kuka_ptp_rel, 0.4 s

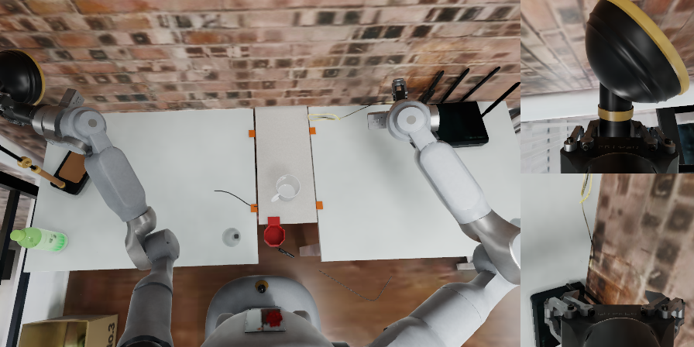R joints 8 33 -40 89 -37 -27 -71, 669 -438 284, 62 -31 -72, 78 17 60, 101. L joints -157 78 130 -78 135 33 50, 611 685 455, 32 95 -3, -12 1 -99, 43. Camera 168 5 1148, 31 -1 -95, -4 -100 0

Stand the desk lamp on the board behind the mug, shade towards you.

R: GRIP(101.0)
L: PTP_REL {A1 -0.19, A2 0.16, A3 -0.01, A4 0.15, A5 0.26, A6 0.37, A7 0.00}
L: GRIP(0.0)
